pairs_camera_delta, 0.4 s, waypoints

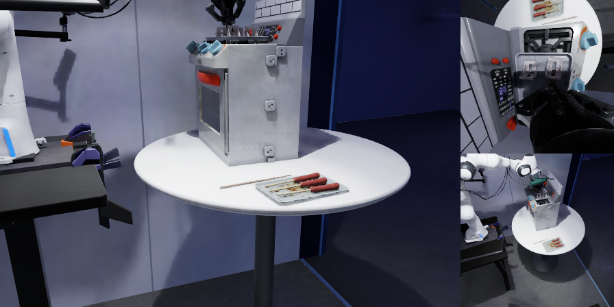R -1 -394 1151, 19 92 34, -93 27 -23, 5. Camera 367, 0 -96 -29

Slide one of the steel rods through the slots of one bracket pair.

position x=+2 y=+5 z=-8 rotation rx=+0.1 ry=+1.3 rz=+0.4 grip=-5
